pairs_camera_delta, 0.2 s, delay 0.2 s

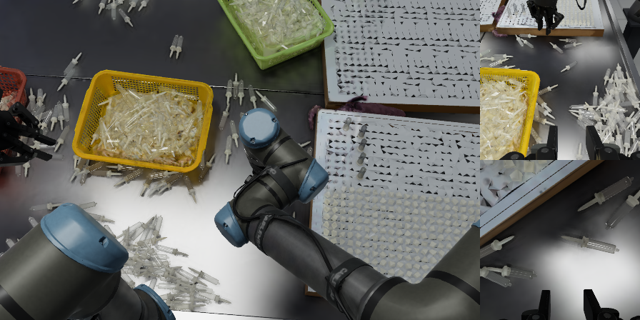R 72 33 1265, 13 32 94, -62 77 -18, 33. L -391 -23 1066, 72 35 60, -8 90 -43, 29. Camera 1273, 0 -43 -90

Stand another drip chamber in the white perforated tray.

R: position x=-72 y=+80 z=-20 rotation rx=+14.1 ry=-16.8 rz=+20.0 grip=-1 | L: position x=+0 y=+0 z=+0 rotation rx=+0.0 ry=+0.1 rz=+0.0 grip=+1
